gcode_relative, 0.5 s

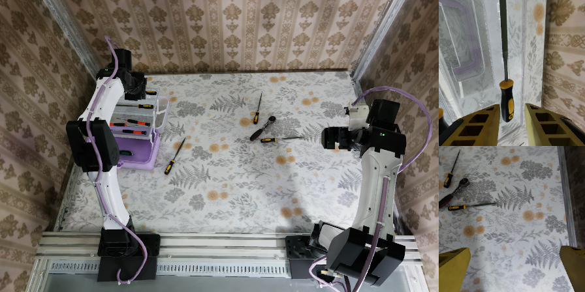R 281 -370 226, 57 -1 -82, 0 -100 1, 93. L 546 304 146, 53 -7 -85, 84 -10 53, 23. Camera -150 -38 954, 48 5 -87, 2 -100 -5

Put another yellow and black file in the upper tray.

T1 G91 G1 X0.0 Y0.0 Z0.0 A0.0 B0.0 C0.0 S93.0
T2 G91 G1 X-22.8 Y-5.1 Z59.7 A1.7 B1.4 C-3.5 S22.6
